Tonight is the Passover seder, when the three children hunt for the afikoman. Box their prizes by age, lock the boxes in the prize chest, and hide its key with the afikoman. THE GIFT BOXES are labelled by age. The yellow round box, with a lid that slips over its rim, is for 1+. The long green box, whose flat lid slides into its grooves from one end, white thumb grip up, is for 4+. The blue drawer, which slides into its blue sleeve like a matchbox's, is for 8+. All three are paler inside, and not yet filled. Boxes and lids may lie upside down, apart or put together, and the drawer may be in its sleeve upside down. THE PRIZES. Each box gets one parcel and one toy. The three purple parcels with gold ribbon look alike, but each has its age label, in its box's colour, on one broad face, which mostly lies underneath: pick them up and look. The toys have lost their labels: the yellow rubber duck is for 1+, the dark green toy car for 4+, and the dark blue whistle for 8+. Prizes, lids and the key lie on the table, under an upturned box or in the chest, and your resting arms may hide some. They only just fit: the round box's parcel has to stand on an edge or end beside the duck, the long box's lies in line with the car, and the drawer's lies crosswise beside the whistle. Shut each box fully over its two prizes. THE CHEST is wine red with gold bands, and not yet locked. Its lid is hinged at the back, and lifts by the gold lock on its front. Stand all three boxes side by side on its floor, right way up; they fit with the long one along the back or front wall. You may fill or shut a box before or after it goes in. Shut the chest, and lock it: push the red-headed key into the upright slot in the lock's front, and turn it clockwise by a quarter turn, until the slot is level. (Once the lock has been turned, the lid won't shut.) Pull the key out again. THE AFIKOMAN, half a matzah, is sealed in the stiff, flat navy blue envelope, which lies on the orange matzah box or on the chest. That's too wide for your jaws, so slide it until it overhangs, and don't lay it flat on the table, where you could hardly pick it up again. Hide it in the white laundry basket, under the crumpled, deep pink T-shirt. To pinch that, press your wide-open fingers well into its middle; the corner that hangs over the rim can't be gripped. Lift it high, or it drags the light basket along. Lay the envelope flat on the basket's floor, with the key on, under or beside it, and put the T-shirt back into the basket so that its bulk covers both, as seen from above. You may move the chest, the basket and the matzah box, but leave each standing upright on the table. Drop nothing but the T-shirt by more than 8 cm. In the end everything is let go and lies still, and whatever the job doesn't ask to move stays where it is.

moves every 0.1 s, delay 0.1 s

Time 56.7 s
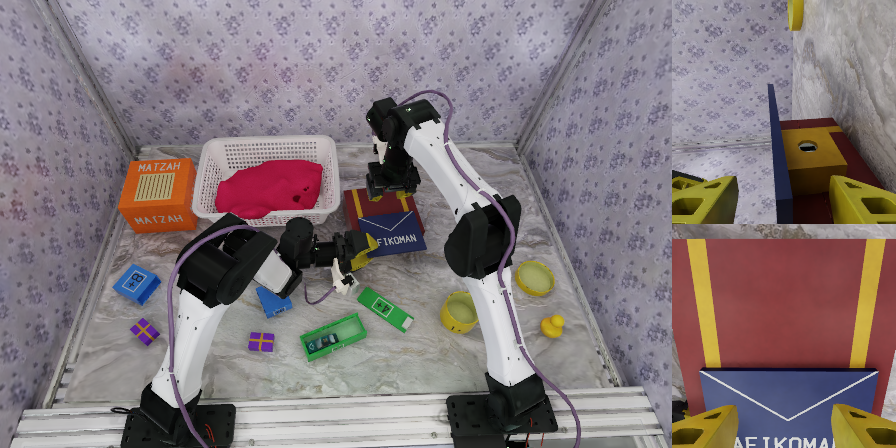C555 R534680394497600509599501516045 L528695367598512516488599498044

hold
hold
hold
L500499499500500500460
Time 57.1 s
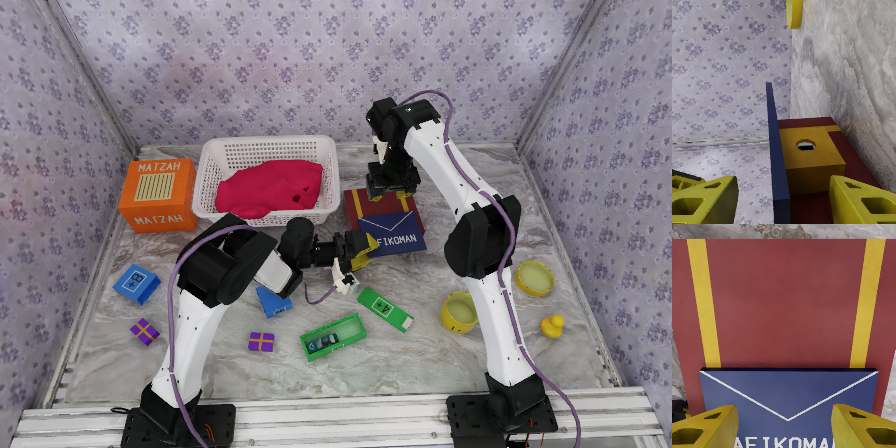C555 R534680394497600509599501516045 L528695367598512517488599497044

L500499499500500500460
L500499500500500500479
L498509498496500503495
L498510498496500503500
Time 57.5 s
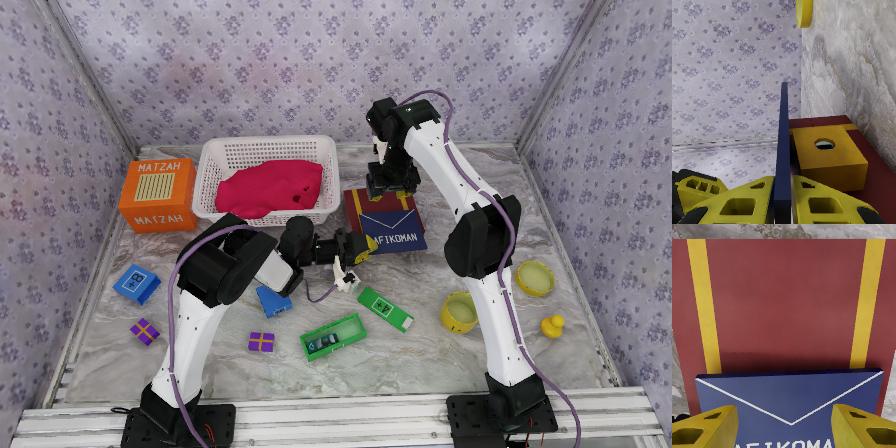C555 R534680394497600509599501516045 L529692368598509517491600502006

L498509498496500503500
L498509498496500503496
L498509498496500503496
L498509498496500503496
L498509498496500503496
L498508498496500502496
L498508498496500502496
L498508498497500502496
L498508498497500502496
L498508498497500502496
L498508498497500502496
L498508498497500502496
L498508498497500502496
L498507498497500502496
L499506499497500502496
L499506499497500502496
L499506499498500502496
L499506499
L499506499
L499506499
L499506499
L499506499
L499506499
L499506499
L490498492
L482491484498502502496
L464485479498503502496
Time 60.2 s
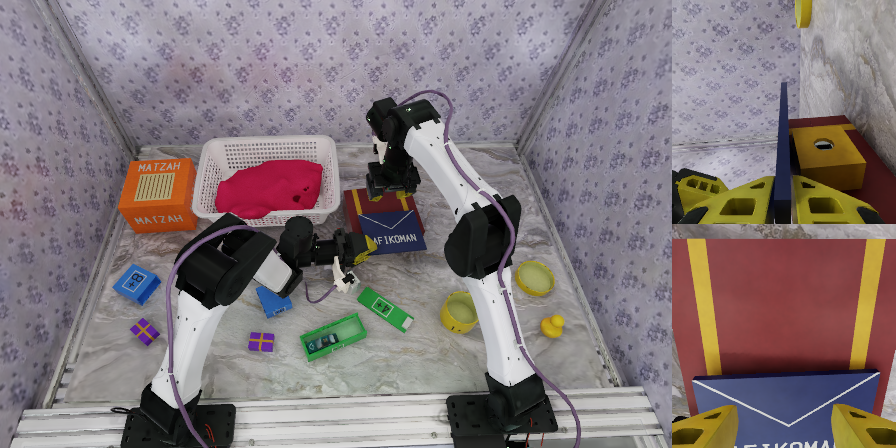C555 R534680394497600509599501516045 L528692366598510517490599500006

L451481480499504501496
L435476488499501500496
L427471495499497499496
L427460508500488499496
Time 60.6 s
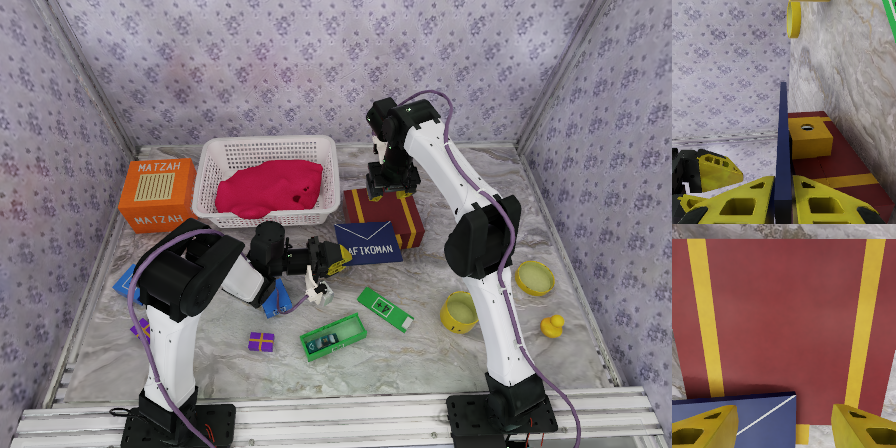C555 R534680394497600509599501516045 L511690359597516517485599494006

L431449519502480499496
R497497505509499501523 L432442529507474499496
R495493510517498501523 L430436537513469498496
R495486507524498502512 L426437543520467498496
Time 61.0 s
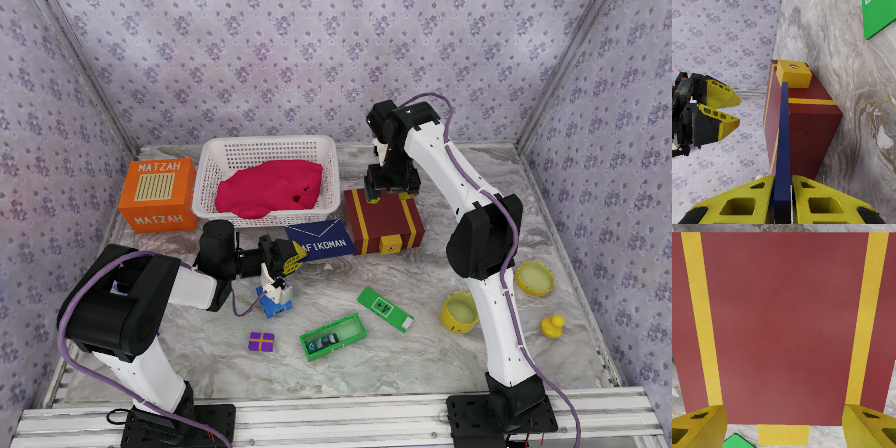C555 R535682392498600508599501516061 L486685359590524535484596475006

R492476511531497503500 L423437545525466499496
R492474507535497503500 L418439548528464501496
R493476507538498503500 L414438551530462503496
R494479504541499503500 L411433552533461506496
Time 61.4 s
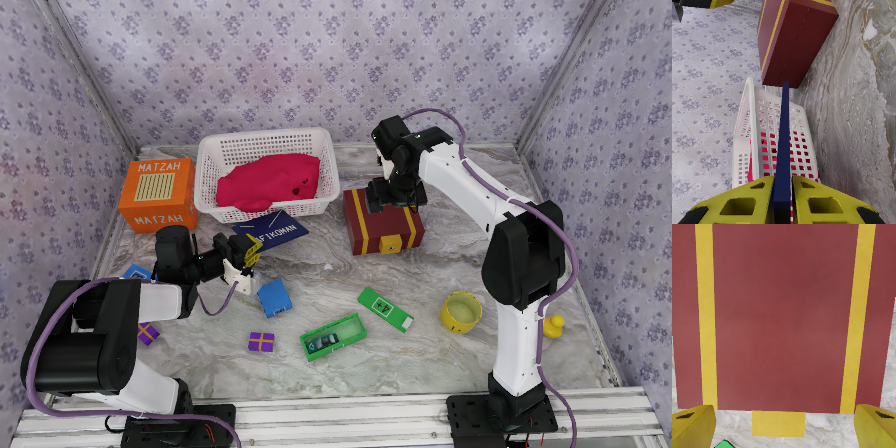C555 R536679387496597524598499519067 L465685364576529558491593465006

R494478503544500504500 L409429552535460508496
R494478500546501506500 L407425551537460510496
R494477499548502509500 L406423551538461512496
R495481497547503511500 L408430550538463513496
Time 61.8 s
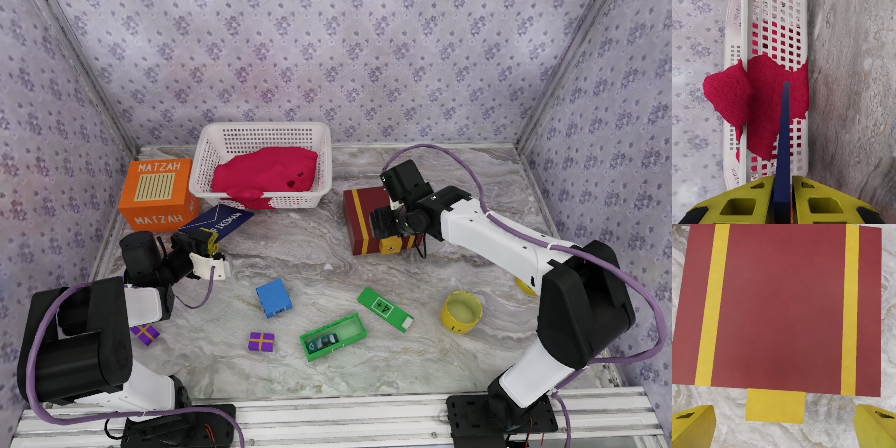C555 R538681376493583556597493523067 L435688372541535584503592461006

R495484496546504513500 L411437549536465513496
R494487497542505515500 L415438547535467514496
R494488496539506517500 L424433545536472516496
R495486497536506518500 L445427539537481516496
